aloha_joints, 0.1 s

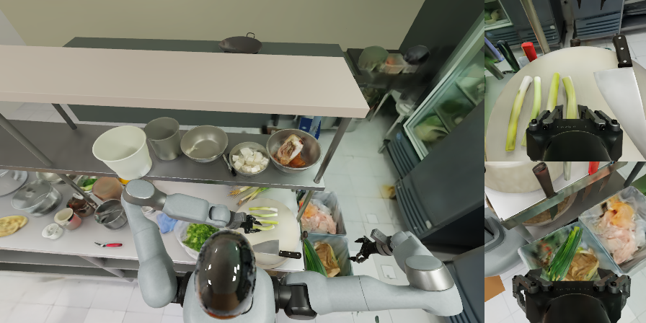R joints -72 -31 -20 87 61 18 -49, 269 -585 97, 20 32 -93, 84 -55 -1, 100. L joints -36 -57 94 -121 -77 19 -3, 349 -120 130, 15 -69 -71, -98 -1 -20, 28. Camera -116 -41 1249, 63 3 -77, 5 -100 0
[-0.629, -0.990, 1.641, -2.110, -1.349, 0.336, -0.059, 0.27, -1.251, -0.533, -0.347, 1.526, 1.058, 0.313, -0.858, 0.99]

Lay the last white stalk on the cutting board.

[-0.623, -0.988, 1.655, -2.108, -1.346, 0.334, -0.056, 0.27, -1.251, -0.533, -0.347, 1.526, 1.058, 0.313, -0.858, 0.99]
